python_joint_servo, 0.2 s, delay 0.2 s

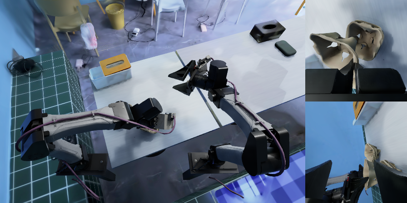R joints 9 72 45 3 -43 65, 312 -116 237, 55 78 -29, -4 -33 -94, 86. L joints -69 84 64 -38 -11 32, 169 5 144, 36 -42 -84, -91 6 -42, 1. Camera -142 -7 858, 49 -2 -87, -1 -100 1
right.servo_j([0.163, 1.255, 0.789, 0.055, -0.749, 1.127])
right.gripper.move(0.086)
left.servo_j([-1.209, 1.467, 1.118, -0.664, -0.185, 0.566])
left.gripper.move(0.001)

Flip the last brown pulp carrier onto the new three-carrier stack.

right.gripper.move(0.087)
left.servo_j([-1.292, 1.606, 1.234, -0.798, -0.316, 0.531])
left.gripper.move(0.000)
